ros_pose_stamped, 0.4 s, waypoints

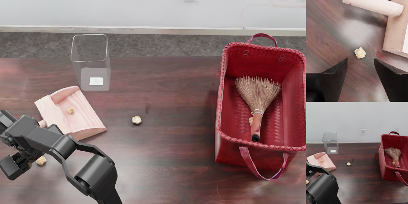R 319 195 59, 27 2 -96, 37 -92 9, 51. Camera -287 37 1074, 55 -18 -81, -31 -95 0
pose: {position: {x: 0.3189, y: 0.1953, z: 0.0585}, orientation: {x: 0.971, y: 0.195, z: 0.136, w: 0.019}}
gripper: {position: 0.0510}

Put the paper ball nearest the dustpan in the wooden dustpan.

pose: {position: {x: 0.3308, y: 0.1959, z: 0.0195}, orientation: {x: 0.972, y: 0.195, z: 0.132, w: 0.021}}
gripper: {position: 0.0519}
